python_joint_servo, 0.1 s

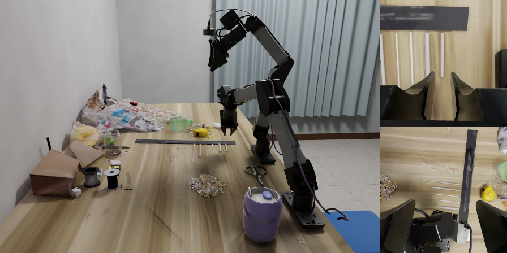R joints -10 77 126 -87 -6 -10, 249 -271 425, 78 -5 -62, 0 -100 7, 87. L joints -70 129 109 -30 18 19, 157 -308 96, -7 -67 -73, -99 10 1, 23. Camera 424 1114 597, -6 -95 -31, -100 6 0
right.servo_j([-0.182, 1.351, 2.194, -1.512, -0.098, -0.171])
right.gripper.move(0.087)
left.servo_j([-1.217, 2.247, 1.900, -0.530, 0.308, 0.337])
left.gripper.move(0.023)

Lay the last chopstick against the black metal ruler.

left.servo_j([-1.216, 2.259, 1.914, -0.540, 0.309, 0.338])
left.gripper.move(0.024)
